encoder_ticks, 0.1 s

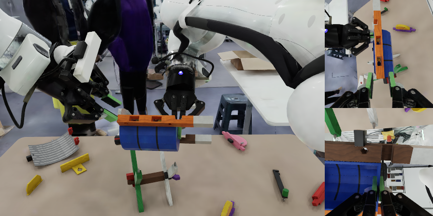R joints 30 33 -5 -61 34 53 44, 402 -44 261, -77 9 -63, -12 -99 1, 5. L joints -25 -44 -9 -147 -39 141 96, 359 93 346, 36 -62 -70, -84 10 -53, 31. Camera -90 -28 567, 90 3 -44, 3 -100 -2
2393,2424,1986,1350,2433,2646,2550,5,1760,1545,1942,378,1606,3658,3139,31

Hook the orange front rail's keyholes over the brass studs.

2405,2416,1985,1361,2376,2681,2499,0,1763,1519,1973,361,1619,3635,3156,30
